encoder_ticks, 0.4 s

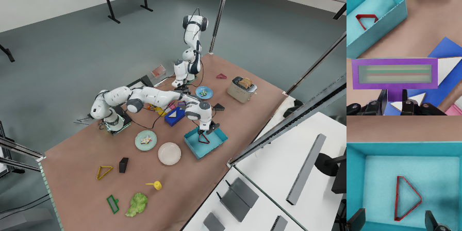R joints 44 57 -15 -49 14 118 43, 683 -18 178, 17 13 -98, -16 -97 -16, 83. L joints 4 0 -60 -132 26 145 -28, 352 60 229, 37 -9 -92, -70 -68 -22, 22. Camera 871 -572 1204, -40 38 -83, 68 73 0
2551,2697,1875,1492,2203,3394,2536,83,2088,2050,1368,549,2348,3702,1725,22

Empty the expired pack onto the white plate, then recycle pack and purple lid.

2557,2684,1871,1472,2203,3397,2536,84,2088,2050,1368,549,2348,3702,1726,0
